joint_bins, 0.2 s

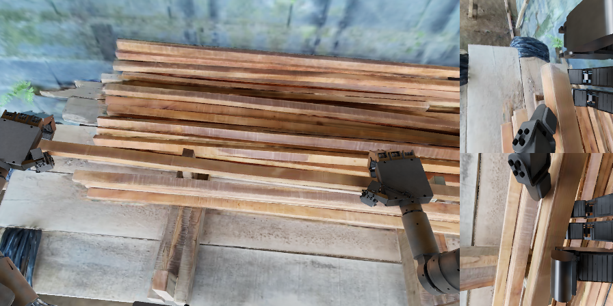R joints -91 65 -147 127 117 59 59, 478 -280 230, 13 7 -99, -92 39 -9, 32, tips -58 -69 133, -65 -108 131, -40 -121 127, -6 -90 63. L joints -73 -76 -149 107 -100 -53 -97, 460 593 277, 14 1 -99, 91 40 13, 28, tips -55 91 118, -62 130 122, -34 142 124, -11 105 32. Camera 48 53 1041, 51 6 -86, 12 -99 0

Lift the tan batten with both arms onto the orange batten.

119 133 128 133 120 129 122 0 128 128 128 128 128 128 128 128 128 128 128 128 139 136 131 129 116 136 130 0 128 128 128 128 128 128 128 128 128 128 128 128
